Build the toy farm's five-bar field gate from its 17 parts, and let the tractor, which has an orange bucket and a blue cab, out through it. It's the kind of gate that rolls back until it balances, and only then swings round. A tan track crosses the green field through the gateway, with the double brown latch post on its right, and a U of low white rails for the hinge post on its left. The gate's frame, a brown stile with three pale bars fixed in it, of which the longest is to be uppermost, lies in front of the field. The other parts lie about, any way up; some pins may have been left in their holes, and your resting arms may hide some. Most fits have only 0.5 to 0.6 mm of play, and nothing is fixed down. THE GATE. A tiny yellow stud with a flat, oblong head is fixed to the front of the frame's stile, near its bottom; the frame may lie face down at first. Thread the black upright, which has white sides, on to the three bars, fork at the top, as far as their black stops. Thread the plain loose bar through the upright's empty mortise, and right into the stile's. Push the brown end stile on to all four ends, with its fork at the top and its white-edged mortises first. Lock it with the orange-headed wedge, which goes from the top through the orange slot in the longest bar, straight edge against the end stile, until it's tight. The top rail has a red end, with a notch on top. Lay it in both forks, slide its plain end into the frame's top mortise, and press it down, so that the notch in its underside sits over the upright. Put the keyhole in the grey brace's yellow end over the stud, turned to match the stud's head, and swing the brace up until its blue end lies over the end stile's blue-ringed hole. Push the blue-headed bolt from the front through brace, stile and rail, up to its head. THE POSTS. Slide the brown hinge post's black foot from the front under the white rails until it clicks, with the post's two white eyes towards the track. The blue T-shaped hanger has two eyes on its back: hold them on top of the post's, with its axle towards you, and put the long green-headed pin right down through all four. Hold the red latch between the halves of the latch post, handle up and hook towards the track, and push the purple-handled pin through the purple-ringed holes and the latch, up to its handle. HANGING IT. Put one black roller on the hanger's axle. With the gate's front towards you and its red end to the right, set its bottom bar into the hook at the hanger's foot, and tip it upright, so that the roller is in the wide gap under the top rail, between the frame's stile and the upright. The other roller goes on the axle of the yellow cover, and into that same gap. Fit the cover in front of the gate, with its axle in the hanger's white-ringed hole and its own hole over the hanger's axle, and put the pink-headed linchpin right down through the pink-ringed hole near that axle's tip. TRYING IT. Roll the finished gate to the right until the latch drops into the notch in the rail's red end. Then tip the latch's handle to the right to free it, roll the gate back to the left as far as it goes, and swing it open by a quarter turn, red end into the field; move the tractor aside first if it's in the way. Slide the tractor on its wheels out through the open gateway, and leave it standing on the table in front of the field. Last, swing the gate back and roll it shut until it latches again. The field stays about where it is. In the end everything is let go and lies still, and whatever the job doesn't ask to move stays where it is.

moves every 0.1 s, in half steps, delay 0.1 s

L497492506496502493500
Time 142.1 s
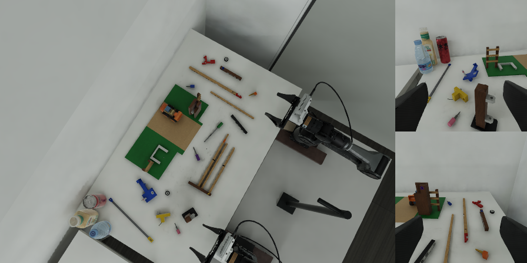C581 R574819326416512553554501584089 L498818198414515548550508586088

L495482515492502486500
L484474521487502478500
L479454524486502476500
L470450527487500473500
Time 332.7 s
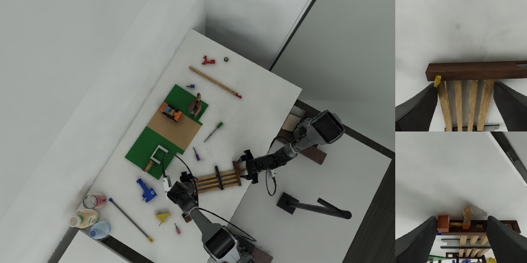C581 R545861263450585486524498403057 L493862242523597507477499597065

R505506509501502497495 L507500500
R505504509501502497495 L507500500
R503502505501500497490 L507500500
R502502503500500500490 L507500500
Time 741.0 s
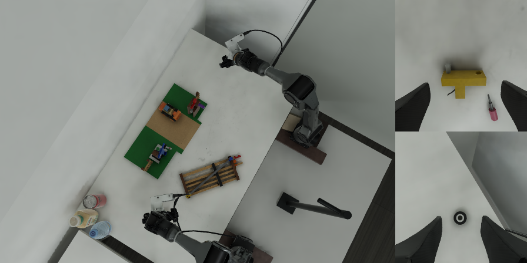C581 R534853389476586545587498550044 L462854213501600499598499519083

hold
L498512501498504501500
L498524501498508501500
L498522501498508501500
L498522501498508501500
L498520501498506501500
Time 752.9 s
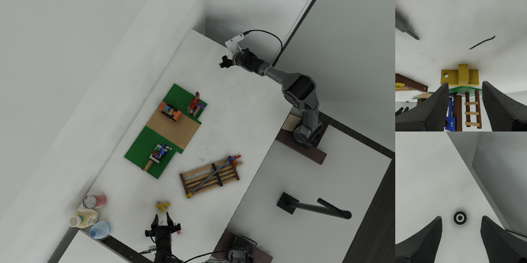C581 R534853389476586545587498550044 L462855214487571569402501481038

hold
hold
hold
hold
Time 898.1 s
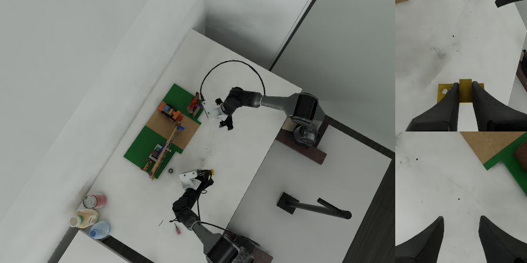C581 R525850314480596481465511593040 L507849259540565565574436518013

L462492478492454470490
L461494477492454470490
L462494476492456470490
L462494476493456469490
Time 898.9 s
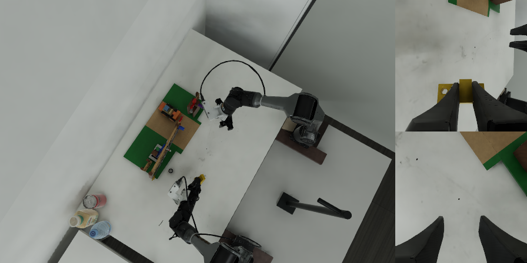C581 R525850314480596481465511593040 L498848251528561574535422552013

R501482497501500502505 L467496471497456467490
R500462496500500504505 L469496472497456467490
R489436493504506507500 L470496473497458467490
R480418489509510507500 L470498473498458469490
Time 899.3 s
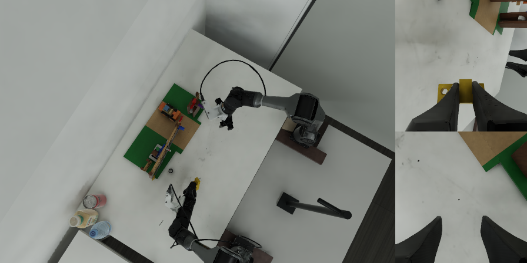C581 R524847314478596481465510593044 L493847246521560577509420559013

R483432491508510505500 L477500481500468477490
R470442485514516504500 L479500480500468477490
R455448478518524503500 L477500476499468475490
R455458482516524504500 L479500480498472478490
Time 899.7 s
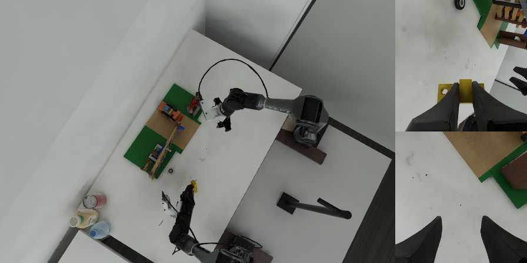C581 R520837311476596487470505595044 L491847243515558580489421560013

R447470478517528509500 L479500480500470477490
R438480474518530510500 L480502477501470474490
R438482478517530513500 L481502479500472477490
R432482471516528519500 L481502479502470476490
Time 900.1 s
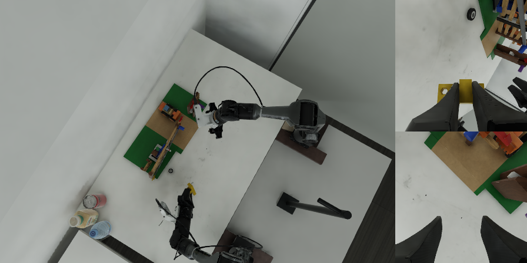C581 R512833306473596500483495598044 L488846239510557581471424558013

R428482464516528523500 L482500478502470476490
R425482463515528526500 L482500478502470476490
R425482456513526530500 L482502478502470476490
R424480450510524533500 L482502478504470475490
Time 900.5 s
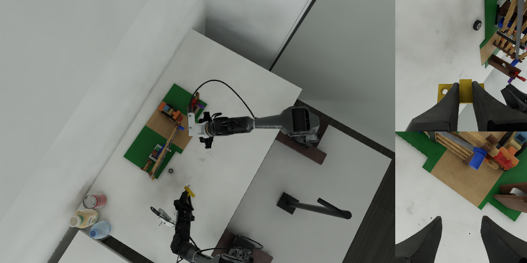C581 R503833298469594512498487599044 L486846236504556582455427552013

R422478446510522536500 L482504478504470475490
R423476441507520540500 L482502478505470476490
R428476438505516541500 L484502477505472476490
R429476435504514542500 L484502477505472476490
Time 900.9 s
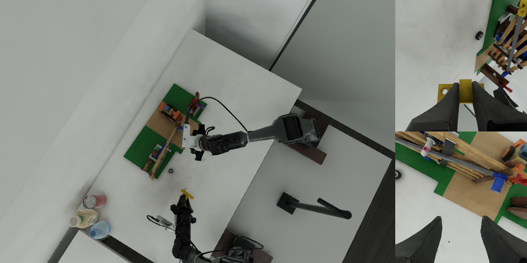C581 R494835288461590520513484598044 L485846233498555583440433543014

R443472455504508535500 L487504482502478480490
R447474453502506536500 L490504483504478479490
R448476443499504538500 L489504481506476478490
R442478432497506541500 L487504478506474475490
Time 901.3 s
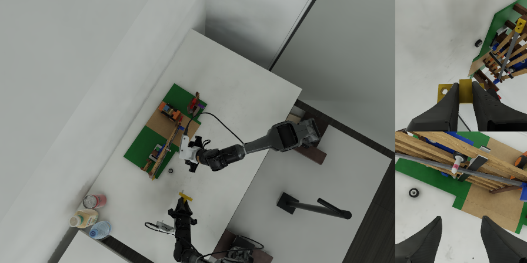C581 R488838278452585524522485596044 L483846230494555583430438535014

R451472445498502536500 L491502484505480481490
R456480445497498534500 L491502484505480481490
R457488442497496534500 L492502482507476480490
R455498436495496535500 L489504477506472475490
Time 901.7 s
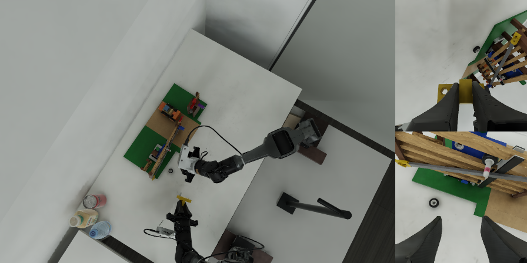C581 R484842268444579525528490595044 L482846227489554583422444526014

R463488452497496530500 L490504483505480481490
R466492462498492524500 L490504483507480480490
R469494474498492520500 L493504483507480480490
R468498482499492519500 L493504483507478480490
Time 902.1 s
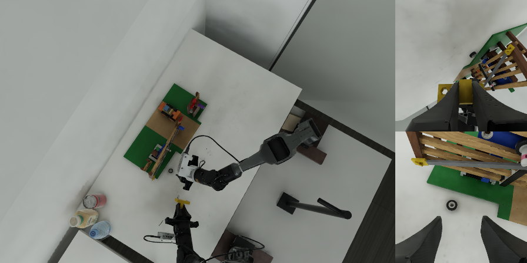C581 R481849260438575523530495595044 L481846224485554583415450516014

R469494483499492519500 L494504485508480482490
R469486490500492516500 L493504488507484484490
R468478498502492515500 L493504488505486485490
R468470500504492514500 L497504490506488487490
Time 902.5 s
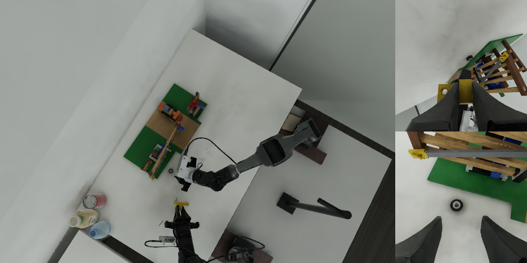C581 R479856259437575522530498595044 L480846222481553583411456508014

R466464501502492515500 L497504490506488487490
R463460503502492515500 L498504492505490488490
R463460508502492515500 L496504493505490488490
R467456508504492514500 L497504490506488487490
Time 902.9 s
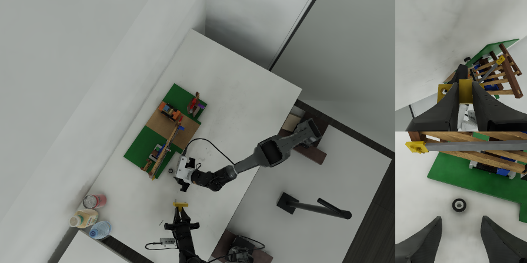C581 R477859259437575521530498595044 L480846221479553582409459503014

R473452505504492514500 L496506489505486485490
R475448501502494515500 L497506490506488487490
R478446502502494515500 L497504495506492490490
R478448502502494515500 L498504497505494492490
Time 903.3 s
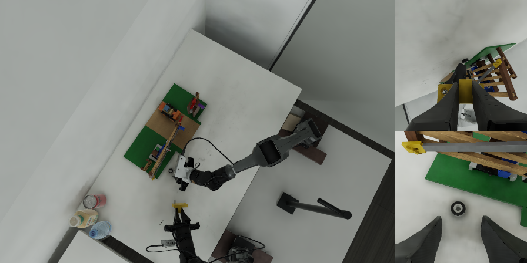C581 R476860259437575521529497596044 L479846220477553582408462498014

R478448502502494515500 L499504498503496494490
R480452502501494513500 L499504498503496494490
R487460501501496509500 L499504498503498494490
R493476500 L500504500
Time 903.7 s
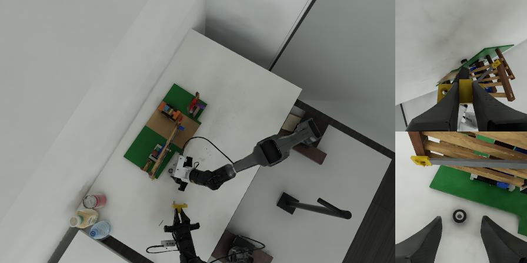C581 R475857259434572521527497596044 L479846220476552582407463497014

R497490499
hold
hold
hold
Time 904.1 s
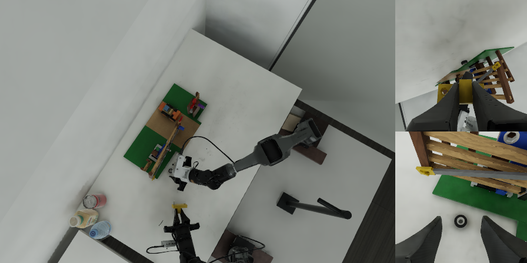C581 R473854259432571520527498596044 L479847220476552582406465495014

hold
R494512501500502500495
R486524504499502503495
R489524504500502500495
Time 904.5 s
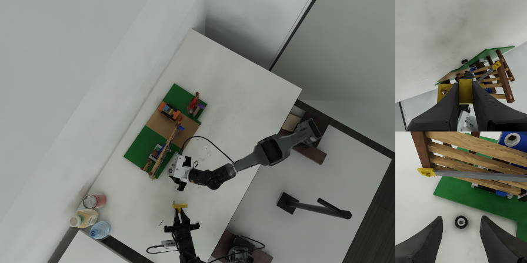C581 R473853259432570520526498597041 L479846220477552582406465495014

R490534506500502500495
R490532503499502498495
R489532502500502500495
R491528501500500500495
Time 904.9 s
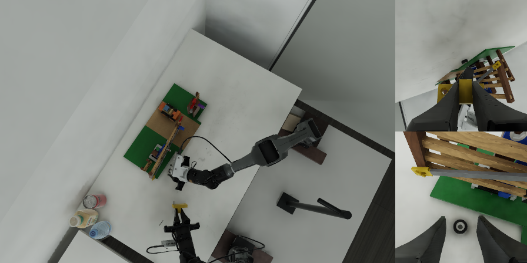C581 R471857260431570521527498596034 L479846220477552582406465495014

R491524501
R490524503
R490524503
R490524503
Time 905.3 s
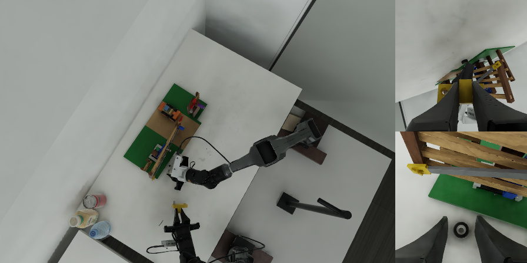C581 R470859260431570520526498596030 L479846220477552582406465495014

R494520501
R498514501
R500510500
R500510500
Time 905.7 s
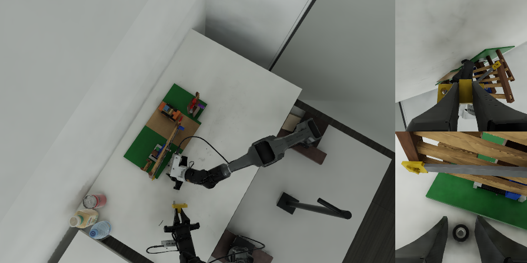C581 R469861260431570520526498596030 L479846220477552582406465495014

R500510500
R500510500
R500508500
R500506500
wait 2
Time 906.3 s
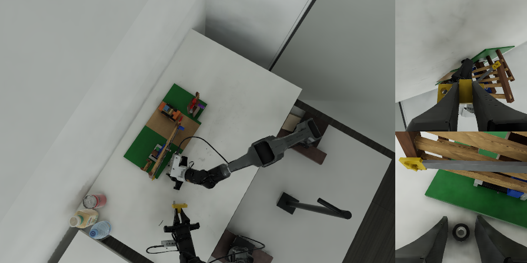C581 R469862260431570520527498596030 L479846220477552582406465495014

hold
hold
R500502500
hold
hold
hold
hold
R500502500
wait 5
R501502502
R501504502
hold
R501504502
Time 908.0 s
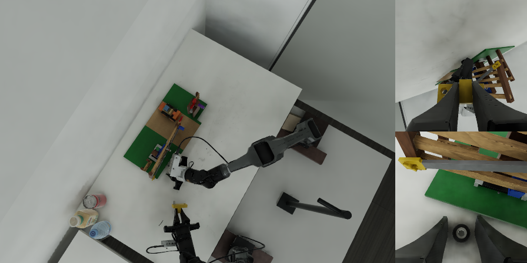C581 R468862260431570520527498596030 L479846220477552582406465495014

R503504501
R503504501
R503504501499500498495
R503504501499500498495
R503504501499500498495
R503502501499502498495
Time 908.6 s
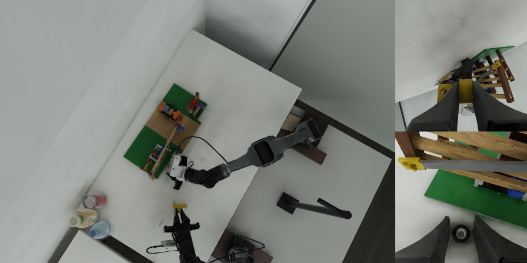C581 R468863260431570520527498596025 L479846220477552582406465495014

R502502499499502498495
R502500499500502500495
R500500500500500500495
R500500500500500500495
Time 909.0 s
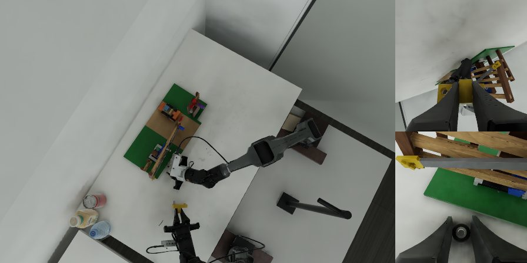C581 R469863260431570520527499596019 L479846220477552582406465495014

R500500500502500499495
R500500500500500500495
R500500500500500500509
hold
